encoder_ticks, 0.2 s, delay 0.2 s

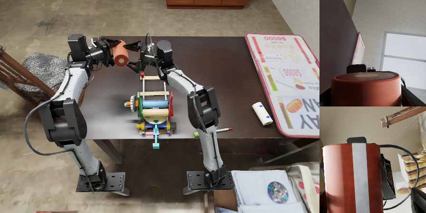R joints 25 130 108 25 -52 105, 502 131 299, 22 97 4, -20 8 -98, 85. L joints 6 108 92 -2 53 -80, 531 169 312, 65 -74 -18, 18 -8 98, 61. Camera -98 -2 843, 51 -2 -86, -2 -100 2
2337,3530,3276,2336,1458,3237,85,2115,3277,3094,2028,2655,1139,61

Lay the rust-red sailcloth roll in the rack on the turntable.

2275,3416,3164,2283,1439,3094,86,2102,3255,3099,1988,2635,1203,20
